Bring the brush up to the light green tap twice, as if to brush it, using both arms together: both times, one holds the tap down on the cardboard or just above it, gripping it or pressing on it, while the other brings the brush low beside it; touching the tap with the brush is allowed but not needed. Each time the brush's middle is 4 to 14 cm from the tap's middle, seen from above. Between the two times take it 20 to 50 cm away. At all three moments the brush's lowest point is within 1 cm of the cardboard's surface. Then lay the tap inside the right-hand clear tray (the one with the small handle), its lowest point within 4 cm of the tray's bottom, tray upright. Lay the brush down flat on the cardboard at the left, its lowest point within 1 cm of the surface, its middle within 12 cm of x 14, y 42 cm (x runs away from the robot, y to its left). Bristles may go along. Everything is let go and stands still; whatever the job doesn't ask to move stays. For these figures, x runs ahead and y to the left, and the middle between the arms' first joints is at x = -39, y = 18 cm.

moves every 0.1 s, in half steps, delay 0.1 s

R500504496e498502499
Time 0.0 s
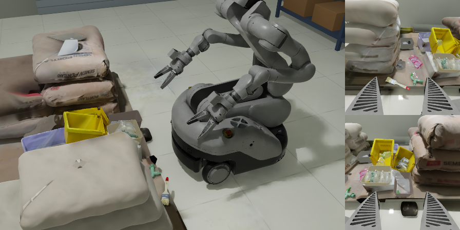C535 R473767706427563474467499594119e617713737 L519765582425562475466496594118e661709629

R496514482498498499500e491508495
R489528460494494498500e482518491
R482538438492490497500e471528485
R480546416490488498500e463534480
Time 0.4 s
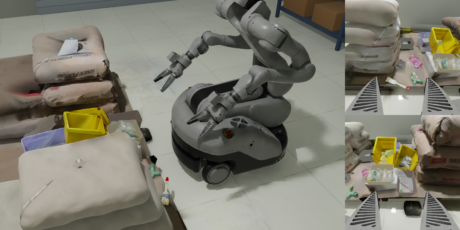C535 R472774699429564470463503593119e614716735 L519765582425562475466496594118e661709629

R478552392490484498500e455538477
R479558373491478497500e444544473
R479556354491474497500e433546469
R482554336492472499500e428544465
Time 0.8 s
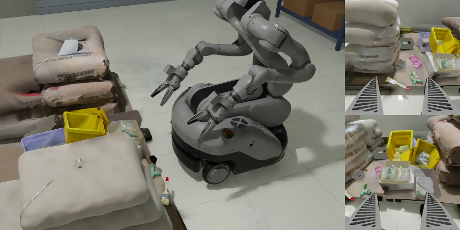C535 R470787673438564455450512586119e604724729 L519765582425562475466496594118e661709629

R489554323494466500500e422542463
R498550320497462501500e414540462
R505546320501460503500e410534460
R513546326504456506500e406528459
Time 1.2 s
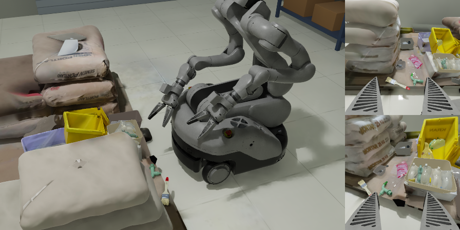C535 R473800635453564439430515569119e588731722 L519765582425562475466496594118e661709629

R517546340508454507500e403522458
R520548360514454509500e402516459
R518550383517454511500e401510461
R514554411520456514500e403502462
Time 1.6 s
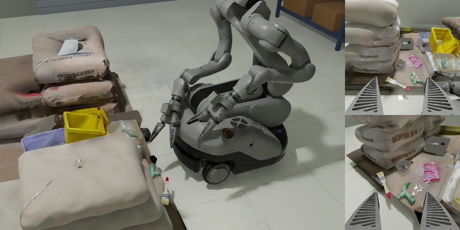C535 R482812605473568432410507542119e570734714 L519765582425562475466496594118e661709629

R501558441524458515500e408496466
R491560467526460516500e410492467
R473558492528464517500e416488469
R462554511530468517500e423484472
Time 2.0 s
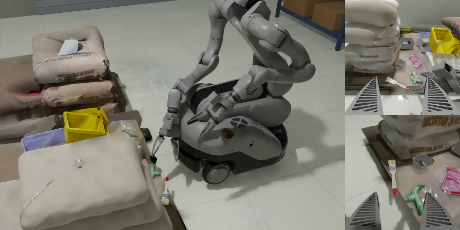C535 R484826598485579440401492514119e554733707 L519765582425562475466496594118e661709629

R452546525528472517500e430482476
R444538535526478516500e439482480
R442530541522482515500e449482483
R448520536519486511500e458484487
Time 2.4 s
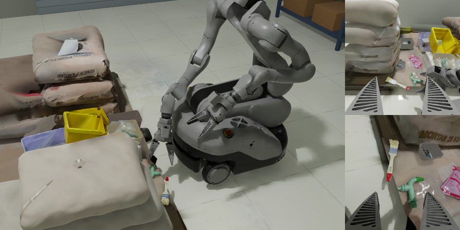C535 R476835604486587453402482495119e542731703 L519765582425562475466496594118e661709629

R459514530514490507500e467488490
R470504517509494505500e481492495
R485500507e492496499
R493498502
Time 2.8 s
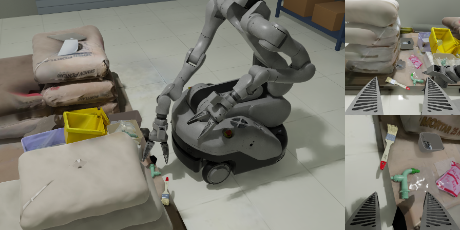C535 R471837608485590459403479489119e537729701 L519765582425562475466496594118e661709629

hold
hold
hold
hold
hold
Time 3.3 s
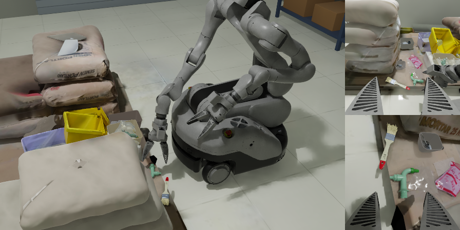C535 R470837608485590459403479488119e537729701 L519765582425562475466496594118e661710629

hold
L498504499e498502499
L495518496503498499500e491510497
L489536490505494498500e482520491
L483554487505492498500e473530488
L477568483506492496500e463538484
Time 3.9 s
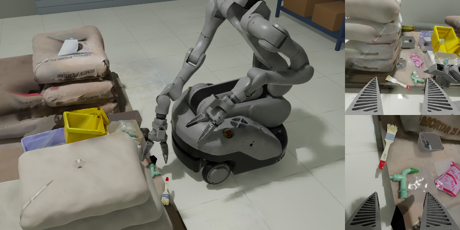C535 R470837608485590459403479488119e537729701 L518772580427564474463495593118e657713628

L468580482510490495500e453546478
L465590480511488493500e441550474
L461600479512488492500e434552471
L454606481512486490500e423552467
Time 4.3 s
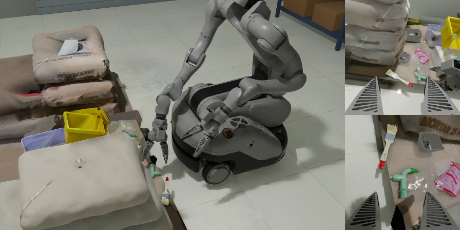C535 R470837608485590459403479488119e537729701 L512791576433569474455490588118e647722623

L449608481513486488500e413552464
L447606482511488487500e406548461
L445602482512488485500e400542459
L444596484513486483500e393536454
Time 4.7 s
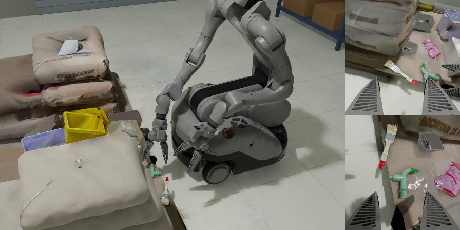C535 R470837608485590459403479488119e537729701 L504814573444579474444487582118e629731616

L444588486511488483500e390528453
L445578486511490481500e388518452
L450568486510488478500e386510451
L452554486508490479500e387500454
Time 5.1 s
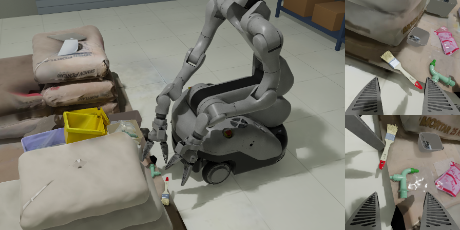C535 R470837608485590459403479488119e537729701 L495833571459588476435490575118e608735607

L458542487508492479500e393492456
L466530488508492479500e396484457
L471518487506492479500e402478459
L475508487505494481500e408472462
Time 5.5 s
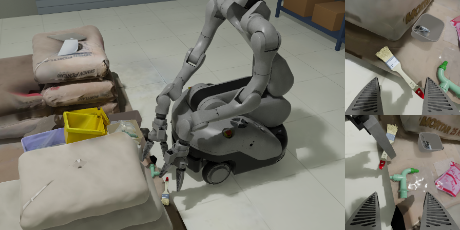C535 R470837608485590459403479488119e537729701 L490841569476595479429497571118e588732599

L479498488505496481500e417468465
L485492488504496482500e424466468
L486488491504496484500e438468473
L493488489501496485500e448470479
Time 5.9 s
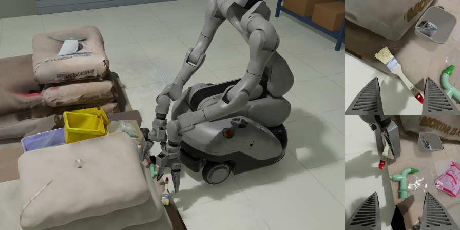C535 R470837608485590459403479488119e537729701 L489841567489598482427505568118e574727593

L494486493502498490500e459476483
L495486496502498494500e475482487
L497492497e484488492
L499496497e491494497
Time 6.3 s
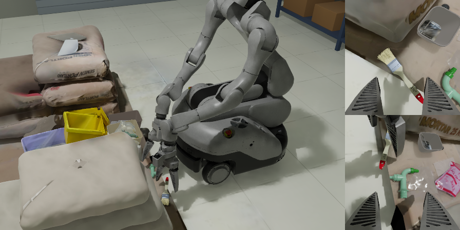C535 R470837608485590459403479488119e537729701 L488839566495598483426508567118e567723590

hold
hold
hold
hold
R498504499500500500460 L498502499500492500460
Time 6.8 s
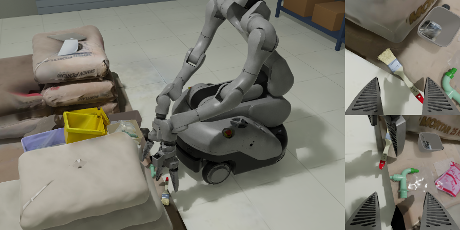C535 R470837608485590459403479488119e537729701 L488839566495598483426508567118e567723590

R498506499502500501460 L498506499501482503460
R497506497501500503460 L497508503500476504460
R495504496501500503462 L500510506501476503460
R495506496502500501473 L501512509503478503465
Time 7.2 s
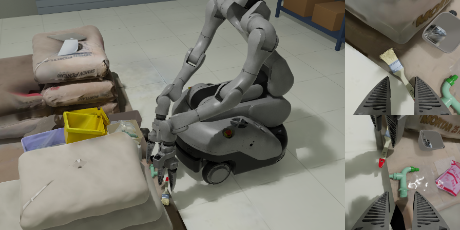C535 R470839609484591461403478488043e537728700 L488840565496598482417506556042e567724592

R496502494500500500495 L502508505503486503489e502512530
R498500495 L502508505501486503500e500514534
R497504497499502502500 L495508519503484503500
R495506496 L499510508500478504500
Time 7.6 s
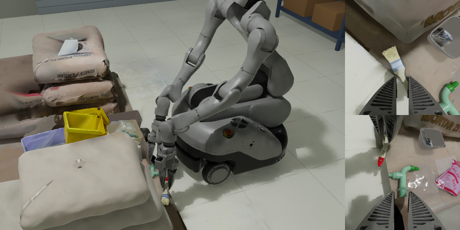C535 R469840609484591461403477488036e536727699 L487841566495598483411503545029e567726597

R500504496 L506508502499484502500
R498502495500500500500 L503508503501486503500
R498504495 L502508501501480503500
R498504495502500501500 L504510501501478503500e494506528
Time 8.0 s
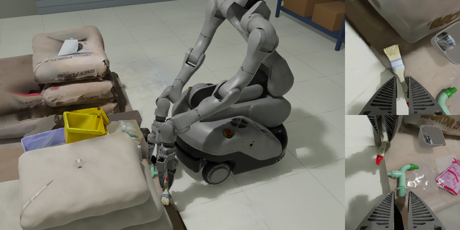C535 R468842610483591462403477488036e536727697 L488843566495598482406501533029e567727600

R500502494 L502508505501486503500e495504526
R498502493 L491504512503486503500
R498504495 L495506502500480504500
R498506495500502500500 L499508502500478504500
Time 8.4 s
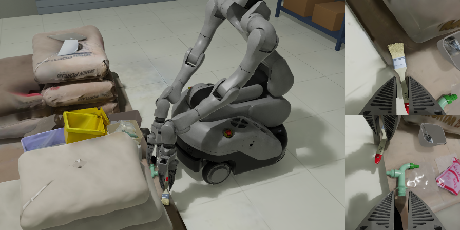C535 R467843610483591463404477487036e536726696 L488844566495598483402499521029e567727603

R498502493 L503508503501486503500
R501500492 L503508503501486503500
R498502493500500500500 L503510503501480503500
R500504496 L504510506502486501500
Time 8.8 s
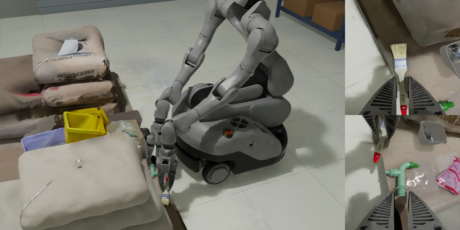C535 R467844610482592464404476487036e535725694 L488845566495598482400497509029e566728605

R501500492 L500506504
R503500492 L499504502
R503500492
R504500495 L500504500
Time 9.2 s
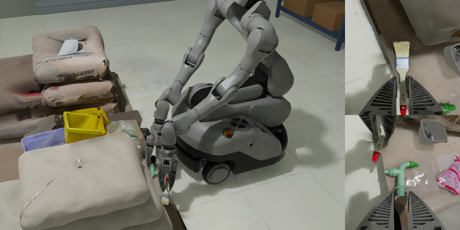C535 R466845610482592464404476487036e535724693 L488846567496598483400497507029e566727605

R504500495
R504500495 L501504498
R504500495 L499504497
R504500495 Le495500507
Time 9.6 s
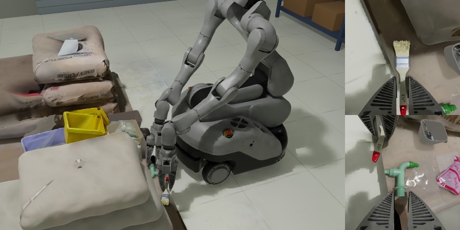C535 R466845610482592464404476487036e535724693 L488847567496598483400497507029e566727605

R504500495 L501502498e497500509
R501500496 L496502505
L497504503
R500500500 L500500500
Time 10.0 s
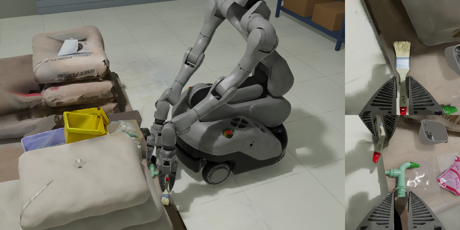C535 R467845609482592464404476487036e535724692 L488847566496598483400497507029e565727606

hold
hold
L503504503
L501504503
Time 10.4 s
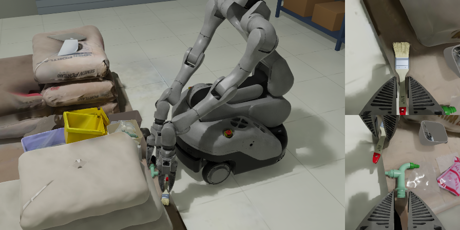C535 R467845609482591464404476487036e535724692 L488847566495598483400497507029e565727606

hold
hold
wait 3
R503502499500500500491 L500496500
R503502499500500500491 L500494500
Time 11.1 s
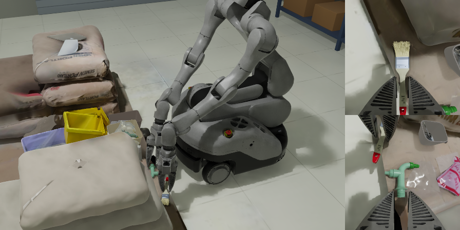C535 R466845609482591464404476488032e535724692 L488847566495598483400496507029e565727606

R503504499500500500495 L502496501500498500493
R503502499 L502500501500498500493
R501500498500500500472 L502502501500500500474
R501500498500500500472 L502500501500500500478
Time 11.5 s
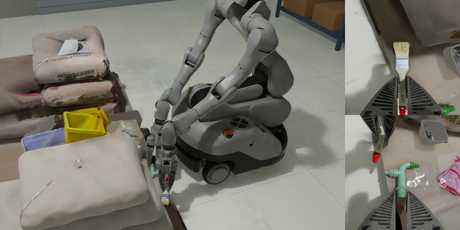C535 R467845609482591464404476488019e535724692 L488846566495598483400496507014e565727606

R500500500500500500482 L500500500500500500487
R500500500500500500482 L500500500500500500487
R500500500500500500482 L500500500500500500487
hold
L500498500
L500494500
L500492500
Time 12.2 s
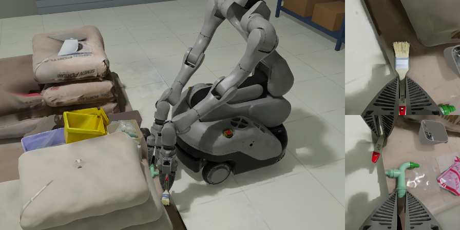C535 R467845609482591464404476488018e535724692 L488846566495598483400496506014e566728606

L499496508503512499490
L501498515503522499490
L501500515500530500490
L500502517500536500490
